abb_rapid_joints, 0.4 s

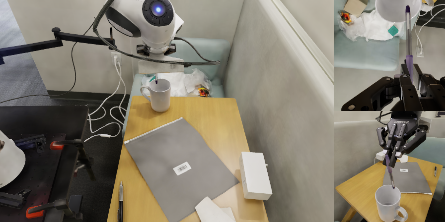R joints 5 13 26 -132 69 149 -122, 453 364 257, -1 67 -74, -100 0 1, 13. Camera 435 -380 713, 5 70 -71, 100 -8 0
MoveAbsJ [5.0,12.8,25.8,-132.4,68.7,148.9,-122.2], vmax, fine, tool0;
g_MoveTo 12.5;

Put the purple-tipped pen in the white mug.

MoveAbsJ [5.3,17.9,25.7,-131.1,71.8,151.6,-127.4], vmax, fine, tool0;
g_MoveTo 0.2;
